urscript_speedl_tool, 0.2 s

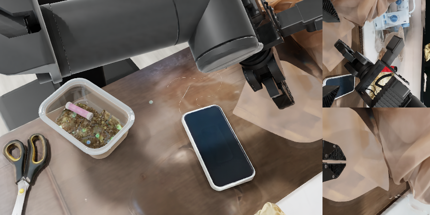R 238 528 384, 56 83 3, 5 0 -100, 6. L 154 402 495, 37 30 -88, -92 -1 -39, 108. Camera 550, 0 82 58, 100 0 0

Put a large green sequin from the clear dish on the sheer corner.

speedl(in_tool([-0.003, -0.002, 0.000, 0.00, 0.00, 0.00]), a=5) # right
rq_move(179) # right
speedl(in_tool([0.000, 0.000, 0.000, 0.00, 0.00, 0.00]), a=5) # left
rq_move(93) # left
